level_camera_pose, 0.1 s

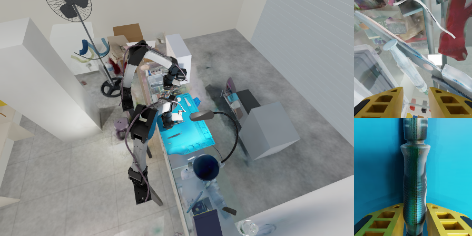R -65 914 543, -2 100 2, 31 3 -95, 20. L -90 890 879, -30 93 22, 7 25 -96, 26. Camera 930, 0 84 55, 100 0 0
R484729386498600502531503405020 L477723470470593522507525404026

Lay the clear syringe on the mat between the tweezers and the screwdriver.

R484731384500600499531499405000 L477723470469592523506526404027
